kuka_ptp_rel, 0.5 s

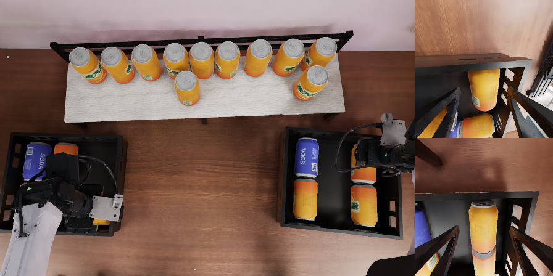R joints -27 121 100 -59 3 -21, 401 -456 91, 14 -12 -98, -11 -99 10, 85. L joints 13 96 66 -70 -3 103, 238 311 84, -19 1 -98, -98 0 19, 77. Camera 297 -4 849, 19 2 -98, 1 -100 -1

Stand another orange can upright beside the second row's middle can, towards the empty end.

R: PTP_REL {A1 -0.28, A2 3.17, A3 -3.18, A4 7.00, A5 -0.13, A6 -0.16}
R: GRIP(86.2)
L: PTP_REL {A1 0.29, A2 2.15, A3 -7.54, A4 9.75, A5 -0.07, A6 0.18}
L: GRIP(75.4)
